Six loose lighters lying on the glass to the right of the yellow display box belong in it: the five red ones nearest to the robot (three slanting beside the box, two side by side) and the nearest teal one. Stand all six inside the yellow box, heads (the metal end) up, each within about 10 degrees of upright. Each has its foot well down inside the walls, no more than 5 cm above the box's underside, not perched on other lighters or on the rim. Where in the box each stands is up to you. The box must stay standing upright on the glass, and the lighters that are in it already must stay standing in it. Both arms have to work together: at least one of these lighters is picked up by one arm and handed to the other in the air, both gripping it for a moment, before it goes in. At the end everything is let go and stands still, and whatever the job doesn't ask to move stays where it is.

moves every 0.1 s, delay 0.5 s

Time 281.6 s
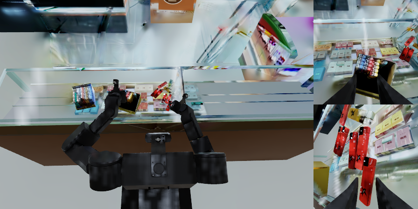C561 R525794413449564558571569487028e580775317 L447754414512564576599493490033e389744327

R511490490
R511482486502500499500
R511476485503500498500e518495491
R506479490504501492500e515493501
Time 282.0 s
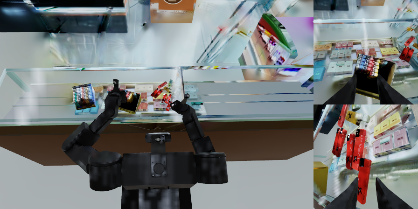C561 R528794413449564557572568487028e582774316 L447754414512564576599493490033e389744327

R499484496504500485500
R484487498504499484500
R481485502505499484500
R481484504506499483500
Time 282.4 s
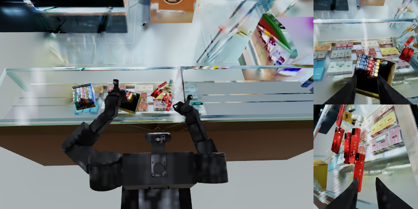C561 R533791408451566557572568485028e586774313 L447754414512564576599493490033e389744327

R481487503505499483500
R480489502504499484508
R481489503504499483508
R479491503503499483505
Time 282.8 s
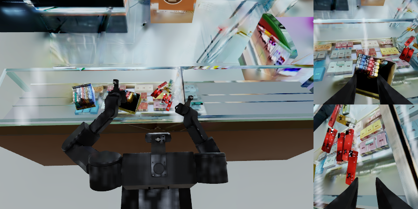C561 R536789406469573561584551482028e589771316 L447754414512564576599493490033e389744327

R479493504503499483500
R482500504502499485500
R485504504502500487500
R489508503501500493500
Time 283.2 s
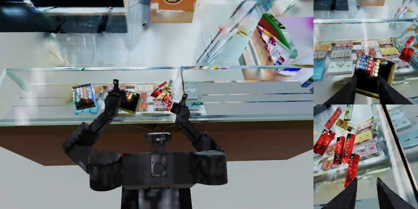C561 R534786406491575566594527482032e587767326 L447754414512564576599493490033e389744327

R490508503
R494507502
R494507502500500500500
R494507501
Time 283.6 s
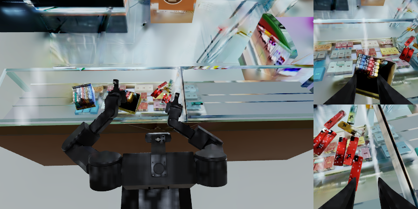C561 R530784407510572569598505481035e583762337 L447754414512564576599493490033e389744327

R493509500499500500500
R494507500e491509493
R494503500e492507494
R494501499
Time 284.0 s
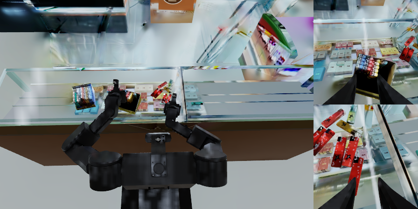C561 R529786408513570570598501481035e581762339 L447754414512564576599493490033e389744327

R494500500
R495500500
R494500500
R495500500
